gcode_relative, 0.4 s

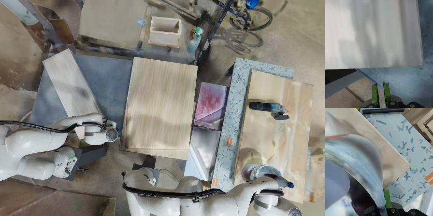R 161 -1023 170, 3 -5 -100, -78 63 -5, 7. L 245 73 49, -8 46 -88, 62 -67 -41, 10. Camera 368 -353 1287, 13 3 -99, 25 -97 0

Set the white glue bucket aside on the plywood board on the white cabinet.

T1 G91 G1 X0.4 Y0.8 Z-11.0 A0.0 B0.0 C0.0 S0.1
T2 G91 G1 X0.0 Y0.0 Z0.0 A0.0 B0.0 C0.0 S10.8
